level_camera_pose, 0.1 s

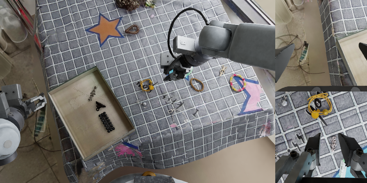R 103 902 383, -38 92 2, 4 0 100, 29. L -366 833 280, -13 77 63, 98 0 20, 98. Camera 966, 0 94 34, 100 0 0
R526726346462592502504500600029 L409708320487577563598500520098

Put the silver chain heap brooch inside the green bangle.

R531730349462593502504500600028
